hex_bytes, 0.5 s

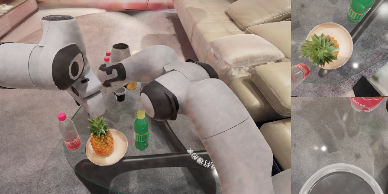R -145 656 798, -12 99 12, 71 0 70, 68. L -195 424 425, 0 100 0, 69 0 -72, 69. Camera 760, 0 66 75, 100 0 0

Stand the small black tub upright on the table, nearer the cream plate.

7F282F8FB80080080035A80080080080080080018D
